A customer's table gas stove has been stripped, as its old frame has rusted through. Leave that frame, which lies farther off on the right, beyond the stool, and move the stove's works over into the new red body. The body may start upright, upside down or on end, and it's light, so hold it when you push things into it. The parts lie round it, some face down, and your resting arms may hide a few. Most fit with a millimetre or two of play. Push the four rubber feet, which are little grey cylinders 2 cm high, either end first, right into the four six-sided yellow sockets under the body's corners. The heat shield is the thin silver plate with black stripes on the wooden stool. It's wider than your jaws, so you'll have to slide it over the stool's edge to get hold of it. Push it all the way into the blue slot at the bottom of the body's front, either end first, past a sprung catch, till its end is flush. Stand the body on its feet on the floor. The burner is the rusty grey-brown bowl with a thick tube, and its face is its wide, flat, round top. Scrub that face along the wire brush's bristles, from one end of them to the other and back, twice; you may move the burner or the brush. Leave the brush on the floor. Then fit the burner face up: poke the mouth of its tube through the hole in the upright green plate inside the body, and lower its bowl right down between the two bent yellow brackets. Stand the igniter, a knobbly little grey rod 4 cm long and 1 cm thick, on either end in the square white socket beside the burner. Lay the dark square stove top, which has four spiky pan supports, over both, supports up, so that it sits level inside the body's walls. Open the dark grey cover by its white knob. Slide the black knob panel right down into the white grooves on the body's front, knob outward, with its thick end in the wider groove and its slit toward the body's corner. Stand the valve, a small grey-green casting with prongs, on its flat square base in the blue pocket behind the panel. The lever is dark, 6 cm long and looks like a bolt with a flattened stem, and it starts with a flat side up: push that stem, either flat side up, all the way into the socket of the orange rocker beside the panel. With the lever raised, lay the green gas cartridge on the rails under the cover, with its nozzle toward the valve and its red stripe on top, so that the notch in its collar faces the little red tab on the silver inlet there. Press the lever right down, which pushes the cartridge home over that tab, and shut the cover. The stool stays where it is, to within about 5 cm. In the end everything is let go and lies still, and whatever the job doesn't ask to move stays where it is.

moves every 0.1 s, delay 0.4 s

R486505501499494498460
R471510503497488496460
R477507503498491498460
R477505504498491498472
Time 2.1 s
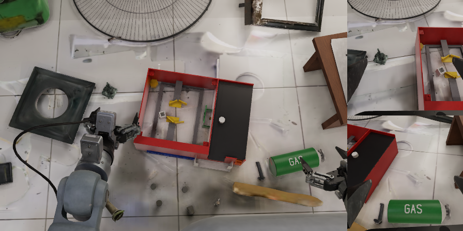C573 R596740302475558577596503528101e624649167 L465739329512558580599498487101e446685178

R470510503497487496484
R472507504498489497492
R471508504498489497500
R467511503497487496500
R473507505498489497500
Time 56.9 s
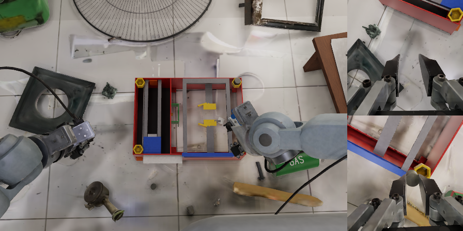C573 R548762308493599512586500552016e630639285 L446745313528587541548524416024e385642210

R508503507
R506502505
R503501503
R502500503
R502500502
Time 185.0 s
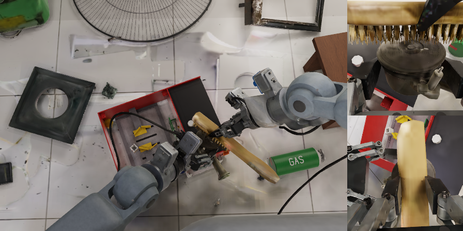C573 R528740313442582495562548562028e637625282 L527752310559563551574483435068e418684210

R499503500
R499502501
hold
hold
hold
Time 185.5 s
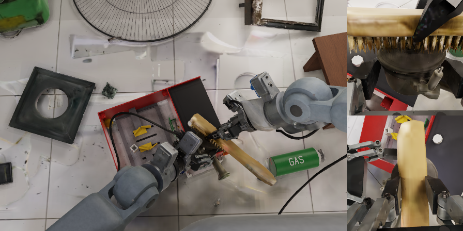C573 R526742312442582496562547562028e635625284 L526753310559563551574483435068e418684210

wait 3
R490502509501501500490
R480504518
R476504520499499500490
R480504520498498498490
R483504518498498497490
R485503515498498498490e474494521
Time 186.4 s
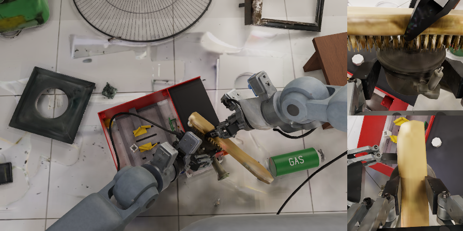C573 R524743314442582497563547562028e633625286 L526753310559563551574483435068e418684210

R497500505e487488512
R511500496
R518498487
R518496482
R519495480e515485490
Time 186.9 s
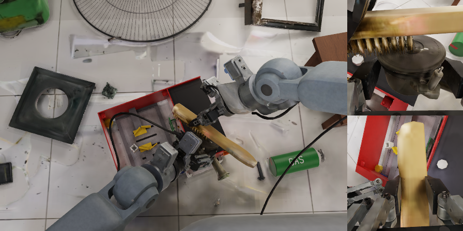C573 R514745321444583492562548562028e622626295 L526753310559563551574483435068e418684210

R520495479e515485490
R521495478500500500490
R520495478501501501490
R519496477501501502490
R518497478501501502490
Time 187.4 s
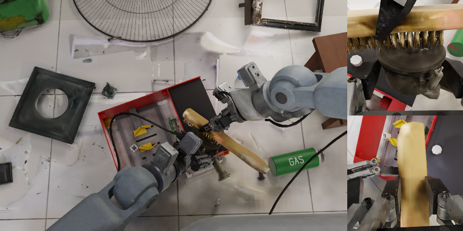C573 R523743316445583493563547562028e628622292 L527753309560563550573483434068e418684210

R511497484
R508498486501500502490
R509498487502501502490
R510499486
R507499488
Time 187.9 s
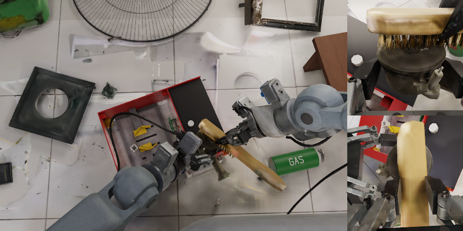C573 R533742308443582497563547562028e637618283 L527753309559563551574483435068e418684210

R505499490500500501490
R505500491
R505500491500500501490
R505500490500500501490
R506500490500501501490
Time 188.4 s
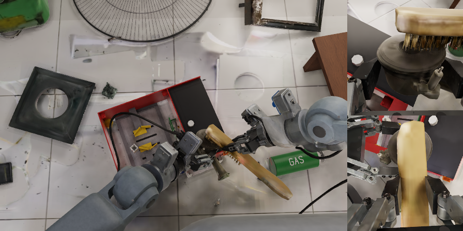C573 R537741304441581500563546562028e642618277 L526753309559563551574483435068e418684210

R503500492
R501500494
R499500496
R499500496
R499500496
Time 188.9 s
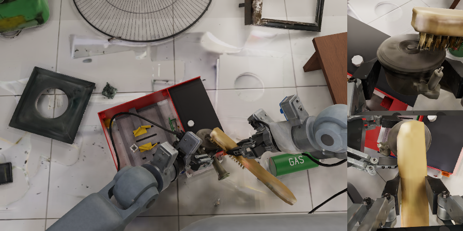C573 R539741301440580501563546562028e644617273 L527753310559563551574483435068e418684210

R499500496
R499500496
R499500496
R500500497
R500500498
R500500498
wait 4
R494501505
R488501511501500501490
R483501517
R483502520 L501498499
R482502523 L502498499
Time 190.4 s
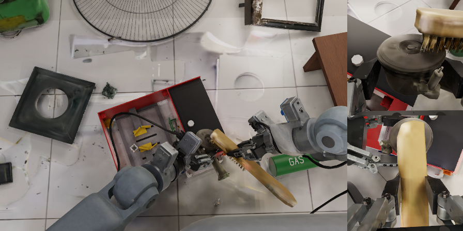C573 R539741300440580501563547562028e644617273 L526753309559563551574483435068e418684210

R482502523500500499490 L502498499
R482503524500499498490 L502498500
R481503524500499498490e483510517 L502498500
R481504524499499498490e482510517 L502498500
R480504524499500498490 L502498500
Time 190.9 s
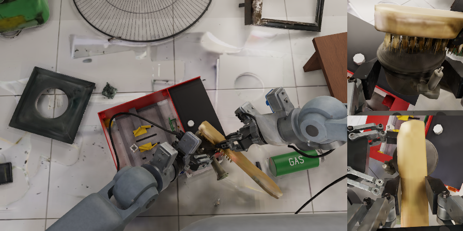C573 R531741307439579500562548562028e638620281 L526753310559563551574484435068e417684210

R480503524499499498490 L502498500
R482504522498498497490
R484504521499499497490
R485503520499499498490
R497501508e488493510
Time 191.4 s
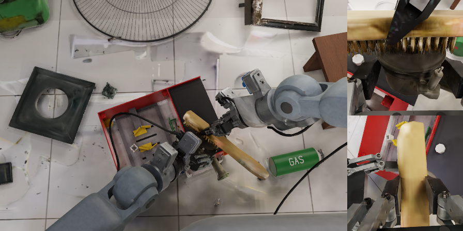C573 R521743315442581496562547562028e629623290 L526753309559563551574483435068e417684210

R507499499e499488503
R517498491
R519497487 L497501501
R520496484 L497501502
R520496483 L497501502
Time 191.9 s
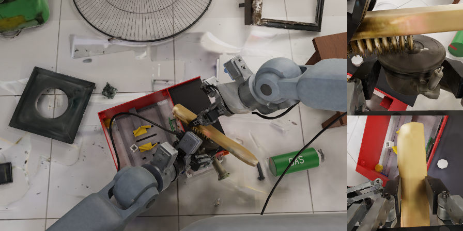C573 R515744321444583492562548562028e621623297 L527752309560562551574483434068e418684210

R520496482501501500490 L497501502
R520496482502501501490 L497501502
R520497481502501502490 L497501502
R520498481502502502490 L497501501
R520498481502502502490 L498501501
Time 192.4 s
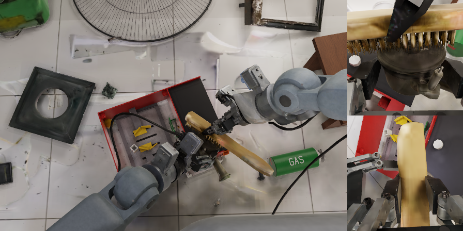C573 R524743314444583493562547562028e628619291 L527752309560563550573483434068e418684210

R519498481502502502490
R516499483502502502490
R514499485502502502490
R503500497
R493500507501501501490
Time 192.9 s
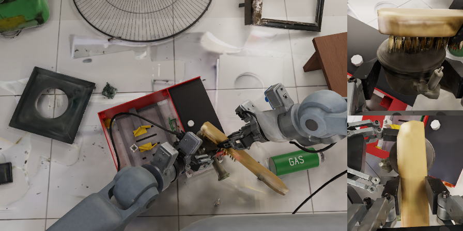C573 R534741305442581498563547563028e638617281 L527753309559563551574483434068e418684210

R485501516
R482501520 L502499498
R481502523 L503499498
R482502523500500500490 L503499498
R482503523500499499490 L503499498
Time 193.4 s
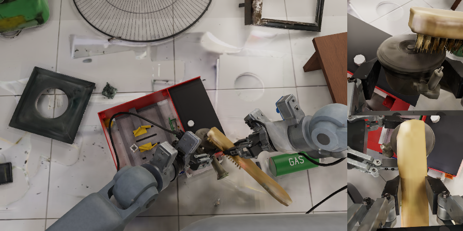C573 R536741302440580501563547562028e642617277 L526753310559563551574484435068e418684210

R481503524500499498490 L503498498
R480503523499499498490e482510517 L503498498
R481503523499499498490e482510515 L503498498
R488502518 L503499498
R491502515500500499490 L503499498
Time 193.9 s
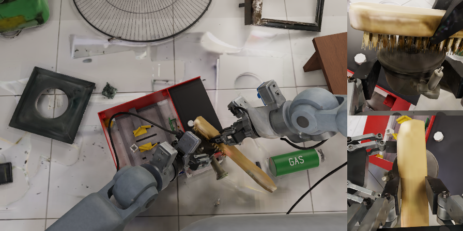C573 R527742310440580499562548562028e634619286 L525753310558563551574484435068e418684210

R491503513499500498490 L502500498
R489502514
R492501512500499499490
R494501511e487496510
R494501511500500499490e487494511
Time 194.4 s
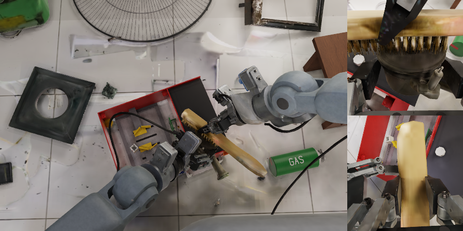C573 R520744317442582495562548562028e627622292 L526753310559563551574484435068e417684210

R495501510
R495501510500500499490
R495501510
R496500509
R498500506e493494505
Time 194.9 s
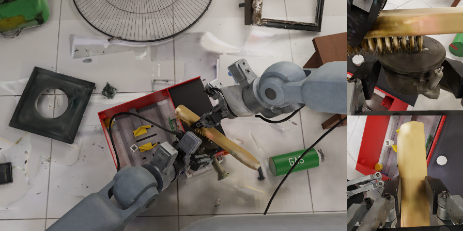C573 R516744320444582493562548562028e621622297 L526753310559563551574483435068e418684210

R499499504e494494505
R500499504
R500499504
R500499504
R499499504
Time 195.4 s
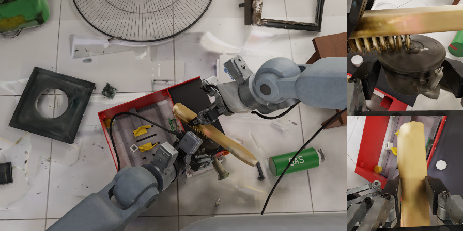C573 R514745322444583492562548562028e618621299 L527753309559563551574483435068e418684210

R499499504
R499499504
R508498496501500499490
R516496489
R522496483
R521495481 L498502500
R521495481 L498501501
R520495480500500501490 L498501501
R520496480501501502490 L498501501
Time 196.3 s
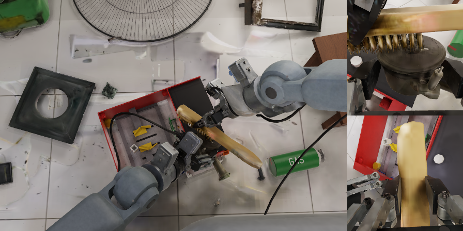C573 R518744319445583493563547562028e621619297 L527752309560562551574483434068e418684210

R520497479502502502490 L498501501
R520497479502502502490 L498501501
R520497479502502503490
R520496479502502503490
R520496479502502503490
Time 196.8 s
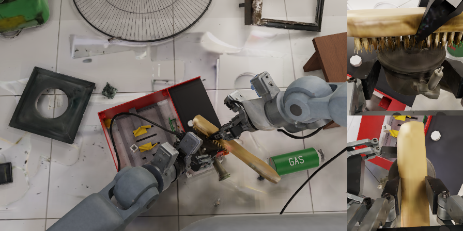C573 R529742310444582495563546562028e631616289 L527752309560562550573483434068e418684210

R528486481503500501490
R538476483503498499490e533486446
R534485491508494495490e525491455
R527500496512491492490 L500502498
R521513494512489493490 L500502498
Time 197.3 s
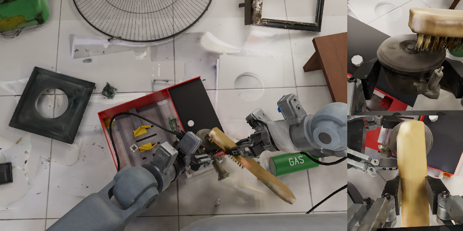C573 R540741300441580500563546563028e642614276 L527752310559562551574483435068e418684210

R520522493511489494490 L500502498
R515520495508493496490 L500501498
R514523494506493496490 L500501498
R514528493508491497490 L500502498
R515531491508491497490e498514503 L500502498
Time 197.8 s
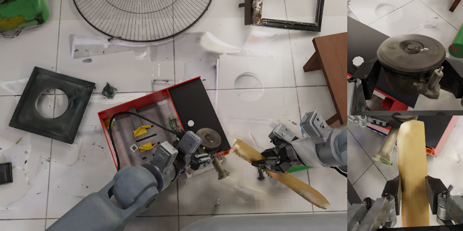C573 R556741294449586505556529578028e651611261 L526752310559562551574483435068e418684211

R515532488507491497490e498516502 L500502498
R512530490507490498490 L500502498
R512531490507490499490 L500502498
R510533489506491500490 L500502498
R509535489504492500490 L500502498
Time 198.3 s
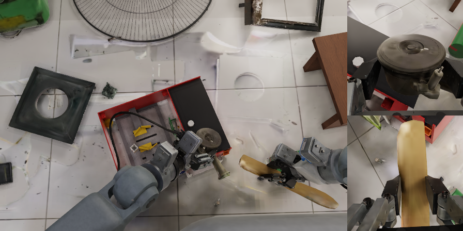C573 R563754288454588508543515589028e650615263 L527752310559562551574483435068e418684211

R508534491504493500490 L500502498
R507525495503496500490e496518502
R506521495502497500490e497516499
R503517499503497501490
R502516500503497501490
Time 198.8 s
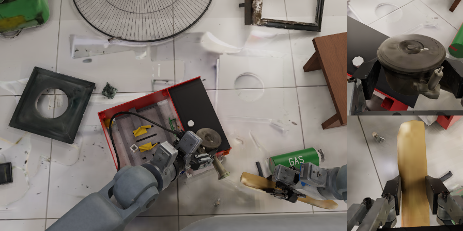C573 R566770281452587509527505596028e646624269 L527752310559562551574483435068e418684210

R502514501502498500490
R502511502502498500490
R501508503502498501490
R501507503
R501507503502499500490
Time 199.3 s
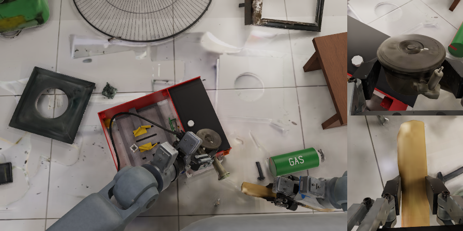C573 R569780277451587508521502598028e643632271 L527752310559562551574483435068e418684210

R500506503
R500506503502499501490
R500504504
R501502506
R499500506
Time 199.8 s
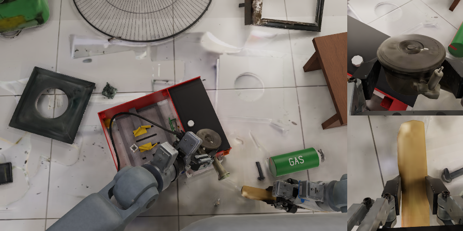C573 R569784275451587508518501598028e642635272 L527752310559562551574483435068e418684210

R498499506
R498499506
R499499506
R499499506
R499499506
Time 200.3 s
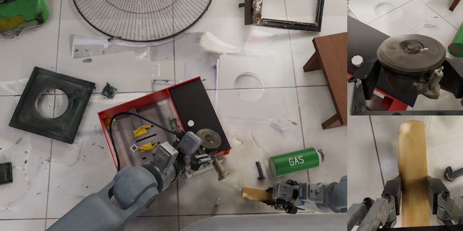C573 R570786275450586508517500599028e641636272 L527752310559562551574483435068e418684210

R499499506
R499499506
R499499504
R500499502
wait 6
R499503501
R499506501
R500506500
R501507499
R501508499
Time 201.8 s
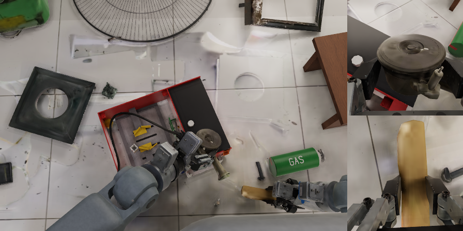C573 R569786276450586509517500599028e641637272 L527752310559562551574483435068e418684210

R501507499
R501507499
R500507500
R501506500
R501504500
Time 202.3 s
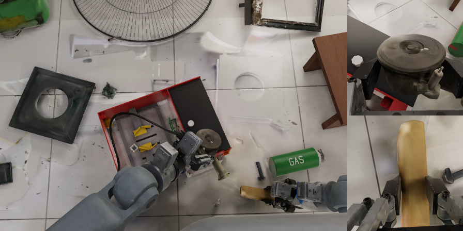C573 R569789276450586509517499599028e640639273 L527752310559562551574483435068e418684210

R501502499
hold
hold
R500501499500499499519
R500501499500499499518
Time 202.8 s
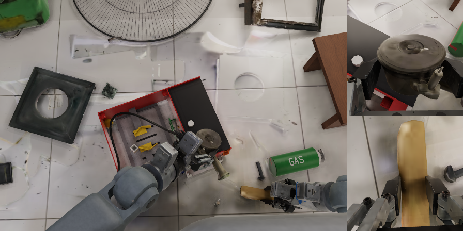C573 R569791277450586509517499599028e639640274 L527752310559562551574483435068e418684210

R499500499500500500517
R500500500500500500506
hold
hold
hold
hold
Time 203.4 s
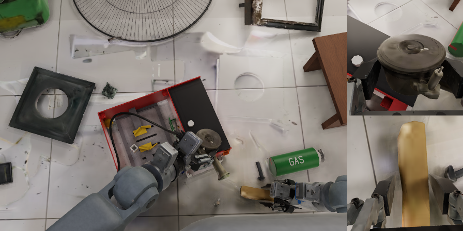C573 R569791276450586509516499599045e639640273 L527752310559562551574483435068e418684210

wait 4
R508483500
R516466500500501501500
R505455507497507501540
R487452512494512502540
R471449519493514503530e518475476
R469451521492515502512e515481476
R465451524492516502500
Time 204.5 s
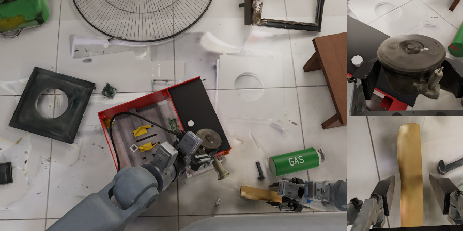C573 R574783277451587509518500598050e643633270 L527752310559562551574483435068e418684210

R465452524493516503500
R467457522493516502500
R469462522492516502500
R468467523492515502500
R469471524493515501500
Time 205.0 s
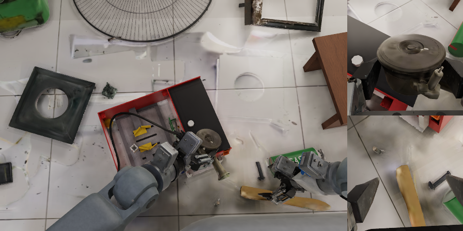C573 R563760285452587509544515588085e650622261 L527752310559562551574483435068e418684210

R469477523493515501500e493507514
R469482522492515501500e490509517
R481491513495508501500
R485494512497507501500
R486497512495510500500
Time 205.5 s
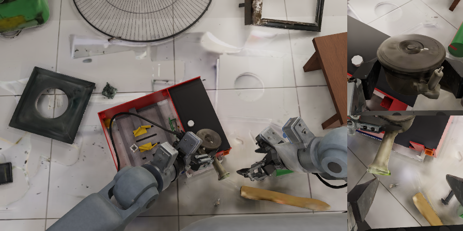C573 R548744296454588509568529568085e649620264 L527752310559562551574483435068e418684210

R482494514495510501500
R490497510497506500500
R493499508498505500500
R492498507498505500500
R492498508498505500500
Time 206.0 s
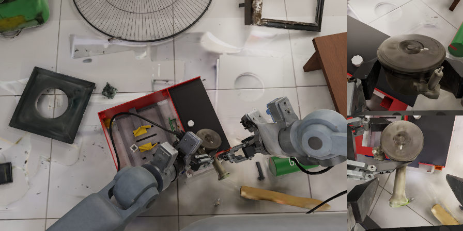C573 R538740302454588508578536551085e645623271 L527752310559562551574483435068e418684210

R493498507498504500500
R495499506498504500500e494497509
R495499506499504500500e494497508
R496499507499503500500
R495499506498503500500
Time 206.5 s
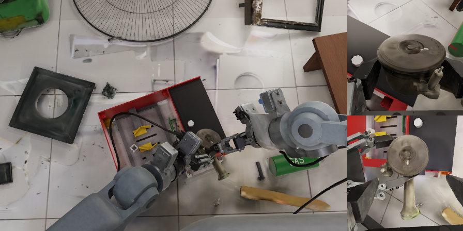C573 R533738306454589508582539542085e642624275 L527752310559562551574483435068e418684210

R498499506
R499499504
R501499502
R501499502
R500499502
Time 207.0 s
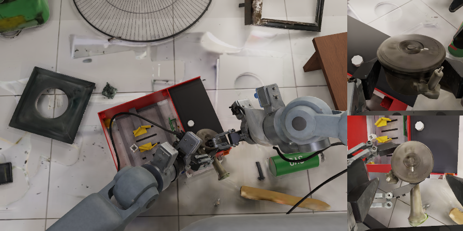C573 R531738307454589507584540535085e640624278 L527752310559562551574483435068e418684210

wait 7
R495510503501501500500
R491518505
R492520502500501500500
R495517502
R495515500
R496513500
